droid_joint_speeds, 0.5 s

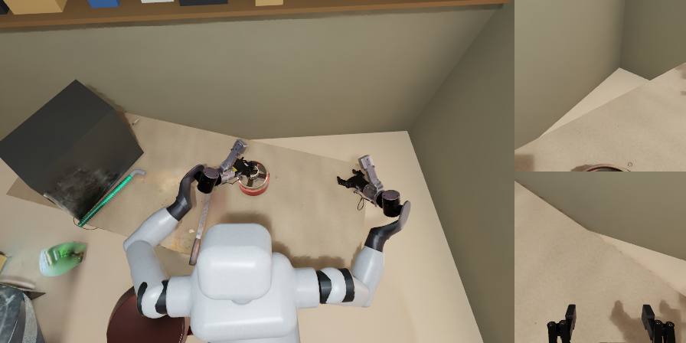R joints -1 29 34 -96 -8 40 67, 464 -439 140, 76 31 -58, 38 -93 0, 71. L joints -45 28 53 -96 -53 47 2, 528 -36 169, 54 -63 -56, -76 -65 0, 11. Camera -94 -35 1278, 47 -2 -88, -6 -100 -1

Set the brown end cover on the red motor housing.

[0.00, 0.00, 0.00, 0.00, 0.00, 0.00, 0.00, 0.00, -0.01, 0.01, 0.00, -0.01, -0.01, -0.01, 0.00, 0.50]
